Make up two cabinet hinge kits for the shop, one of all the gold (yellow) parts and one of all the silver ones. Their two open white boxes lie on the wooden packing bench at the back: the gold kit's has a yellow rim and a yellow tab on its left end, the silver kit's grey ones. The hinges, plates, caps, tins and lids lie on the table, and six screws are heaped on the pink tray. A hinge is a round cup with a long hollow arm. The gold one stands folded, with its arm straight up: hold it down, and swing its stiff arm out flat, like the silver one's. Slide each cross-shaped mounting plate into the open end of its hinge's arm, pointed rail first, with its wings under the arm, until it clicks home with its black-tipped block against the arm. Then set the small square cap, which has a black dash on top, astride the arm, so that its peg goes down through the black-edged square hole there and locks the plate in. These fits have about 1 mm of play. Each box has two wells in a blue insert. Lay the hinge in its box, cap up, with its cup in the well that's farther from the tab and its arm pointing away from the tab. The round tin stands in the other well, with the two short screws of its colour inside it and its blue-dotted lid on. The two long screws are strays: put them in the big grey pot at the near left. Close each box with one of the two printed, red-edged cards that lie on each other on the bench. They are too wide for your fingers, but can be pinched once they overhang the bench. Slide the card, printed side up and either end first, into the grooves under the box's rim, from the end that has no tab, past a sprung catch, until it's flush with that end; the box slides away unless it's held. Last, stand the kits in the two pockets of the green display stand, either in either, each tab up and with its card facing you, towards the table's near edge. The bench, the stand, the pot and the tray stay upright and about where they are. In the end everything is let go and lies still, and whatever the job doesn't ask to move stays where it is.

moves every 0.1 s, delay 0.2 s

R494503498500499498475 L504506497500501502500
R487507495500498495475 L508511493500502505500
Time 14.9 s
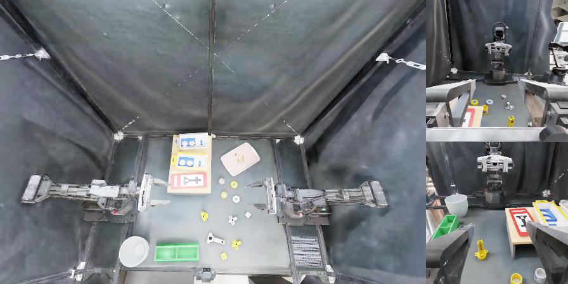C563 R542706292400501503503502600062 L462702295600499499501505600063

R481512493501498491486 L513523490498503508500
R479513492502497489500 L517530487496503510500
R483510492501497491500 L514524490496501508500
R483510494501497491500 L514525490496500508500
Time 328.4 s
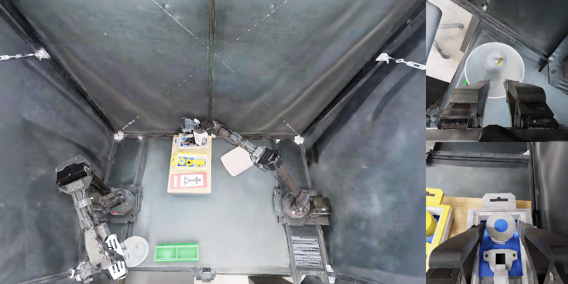C563 R465738376421561494492501600038 L413738235498600502548503412019

R499505499
R499503499
hold
hold
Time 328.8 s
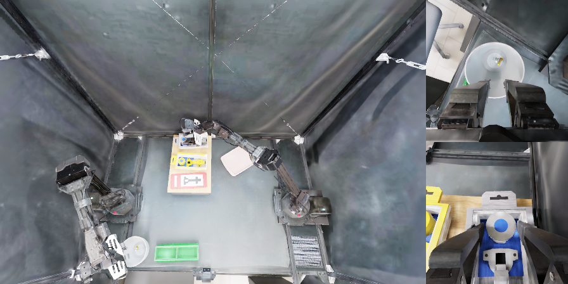C563 R465739376421561493492501600038 L413738235498600502548503412019

hold
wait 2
R500502500499500500490
R500505500
R500507500499500499490
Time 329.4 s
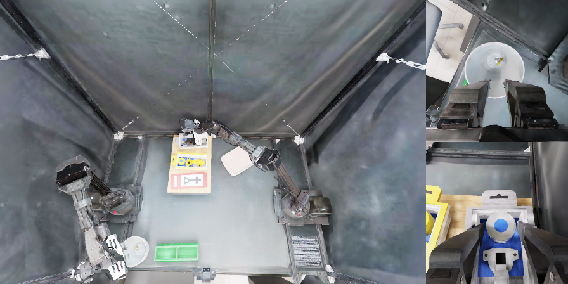C563 R465740376421561493492501600038 L413738235498600502548503412019

R500507500
R500504500
hold
hold
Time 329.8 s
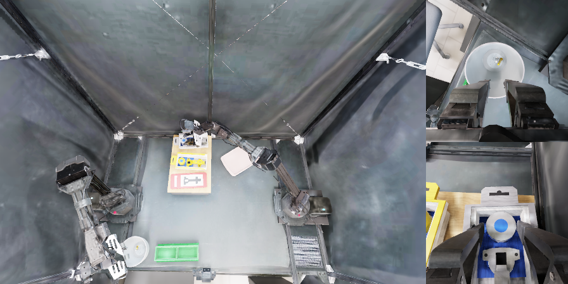C563 R465742376422562493492502600038 L413738235498600502548503412019

hold
R500500500500499500514 L503498506499497500500
R500500500500499500506 L506495512497495499500
L509496520497489499500
R501502501 L511498524497485499500
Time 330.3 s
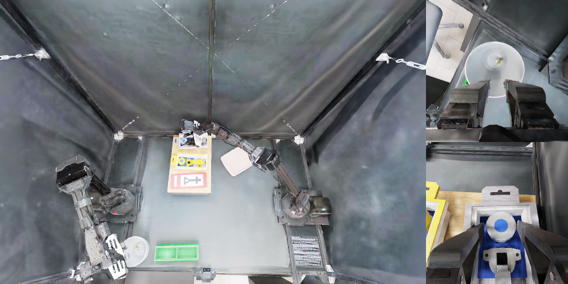C563 R464742376422562492492503600041 L414737236498600502550502413019

R501494500500500500500 L512500525497481499520
R501486500501500501500 L512502525497479499520
R501472500503500503500 L510503523498479499511
R501457500504501506500 L509502521498480500500
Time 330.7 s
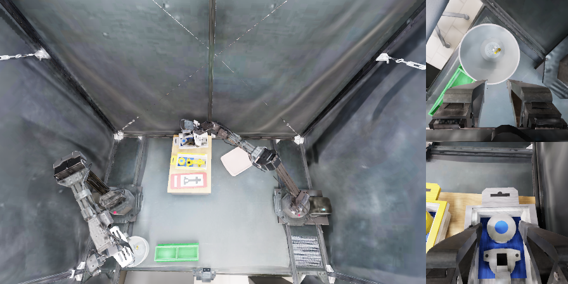C563 R464742375422562492492502600044 L418736244500600498565498424033

R501452500505501506500 L507502517499485500500
R503458499503503505500 L508503518499484500500
R504473497500505503500 L508504521498481500500
R508479493497510501500 L510504523498478499500
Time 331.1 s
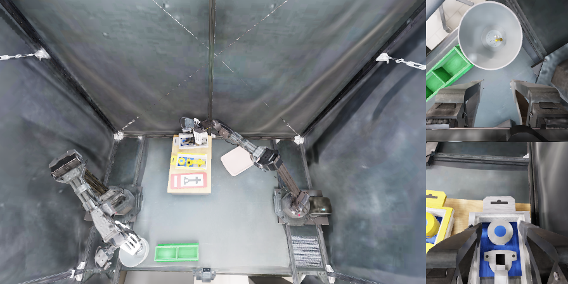C563 R465735376420560494492499600044 L422736250502600496580496440039

R511480490495513500500 L511504523498477499500
R514481484494516500500 L510504522498478500500
R517482481494518501500 L511504523499478500500
R519484481495519502486 L510505523499477500500
